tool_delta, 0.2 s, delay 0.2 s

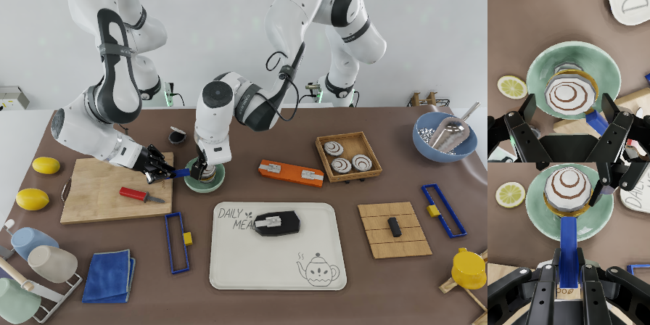R -218 801 536, 60 79 14, 23 0 -97, 20. L -116 810 562, -18 98 10, -44 1 -90, 86. Camera 891, 1 81 58, 100 -1 0

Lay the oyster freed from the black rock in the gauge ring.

R500500500500500500480 L499503504499500501499
